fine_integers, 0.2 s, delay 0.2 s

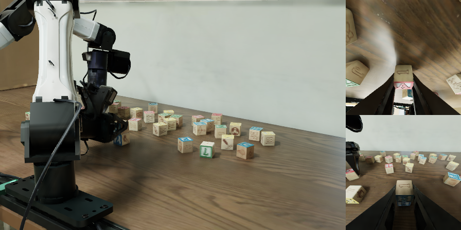R 339 -56 52, 97 0 -23, 0 -100 2, 30. L 424 126 21, -23 -12 -97, 51 -86 -1, 29. Camera -368 -766 341, 77 59 -25, 61 -79 1
33930,-5611,5155,24480,216,19425,3017,42351,12614,2086,29524,8072,-3888,2935

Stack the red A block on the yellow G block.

33965,-5591,5521,24440,147,19564,5960,42652,13063,6211,30141,8143,-1840,1824
